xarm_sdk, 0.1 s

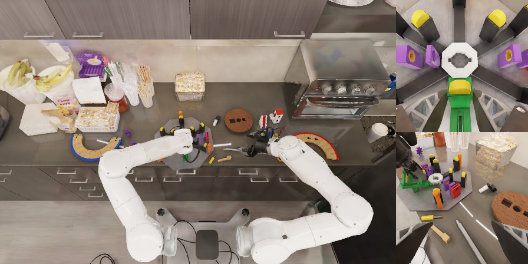R 471 -190 175, 48 62 -62, 79 -61 0, 78. L 506 110 57, 39 5 -92, 12 -99 0, 28. Camera -111 26 1234, 51 1 -86, 1 -100 -1
right.set_servo_cartesian([471.1, -189.7, 175.2, -179.7, -52.0, 51.9])
right.set_gripper_position(850)
left.set_servo_cartesian([506.5, 110.0, 57.1, -179.8, -23.4, 6.6])
left.set_gripper_position(306)

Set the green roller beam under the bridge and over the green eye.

right.set_servo_cartesian([471.0, -189.6, 175.2, -179.7, -52.0, 51.9])
left.set_servo_cartesian([503.9, 110.0, 57.1, -179.4, -25.4, 6.4])
left.set_gripper_position(0)
